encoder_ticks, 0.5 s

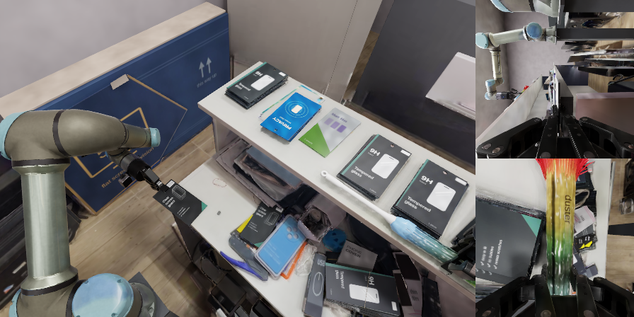R joints 86 -80 76 -86 -90 -95, 571 -205 342, 0 0 -100, -100 -3 0, 36. L joints 139 -37 88 -51 -138 91, 317 560 13, 12 -99 0, 0 0 -100, 5. Camera 151 -1 913, 42 41 -81, 70 -71 0
3028,1134,2914,1065,1024,968,36,3625,1628,3052,1468,472,3085,5

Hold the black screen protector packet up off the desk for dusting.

3028,1135,2899,1079,1024,968,0,3625,1628,3052,1468,472,3085,0
